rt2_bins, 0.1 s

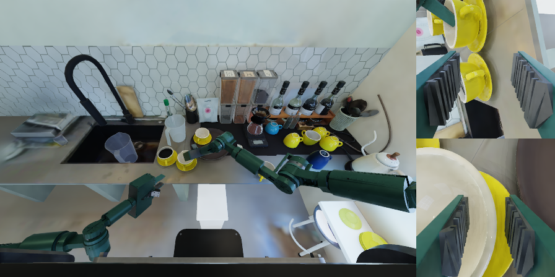R 538 101 51, 40 44 -80, 49 -84 -22, 27. L 356 233 98, 76 -36 -54, -50 23 -84, 39. Base. Camera 62 0 747, 66 0 -75, 0 -100 0

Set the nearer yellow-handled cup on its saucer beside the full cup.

0 128 128 128 128 128 128 159 128 128 128 128 128 128 128 128 128 128
